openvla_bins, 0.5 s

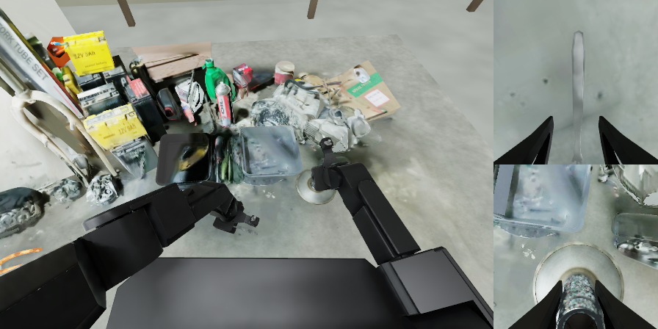R 225 36 685, -9 4 99, 98 -18 10, 34. L -43 210 773, 19 59 78, -35 79 -51, 47. Base. Camera 780, 0 -53 -85

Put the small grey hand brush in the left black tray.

128 128 128 128 128 128 0 128 128 128 128 128 128 0 128 128 128
